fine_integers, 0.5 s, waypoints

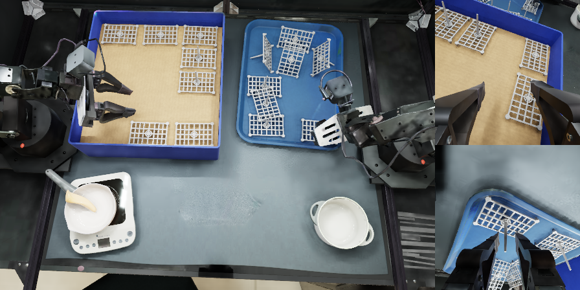R 47 -261 47, 41 20 -89, -45 89 0, 23. L 47 214 150, 12 -82 -56, -94 -27 20, 53. Camera -277 -1 813, 32 1 -95, 4 -100 0
4651,-26095,4715,-6205,26046,1473,2262,4730,21408,15020,19020,-12800,8171,5260

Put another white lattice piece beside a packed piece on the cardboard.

4816,-26170,4561,-6089,25954,1387,1626,4732,21397,15042,19008,-12801,8183,5260
